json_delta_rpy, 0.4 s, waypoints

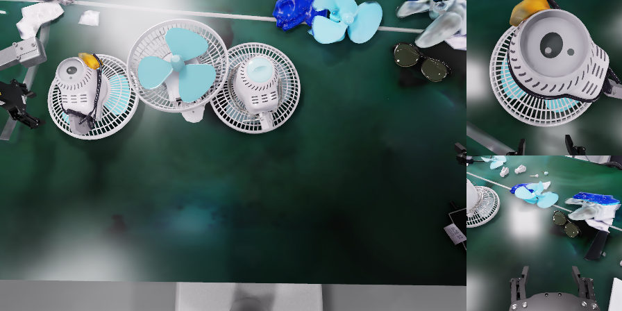R 371 -425 162, 76 30 -57, 38 -93 1, 70. L 488 483 53, 8 -20 -98, -93 -38 0, 67. Camera 147 -4 851, 27 4 -96, 1 -100 -4

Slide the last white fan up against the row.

{"left": {"position": {"x": 1.0, "y": -2.6, "z": -23.0}, "rotation": {"roll": 3.1, "pitch": 1.6, "yaw": -1.3}, "grip": 0.96}}
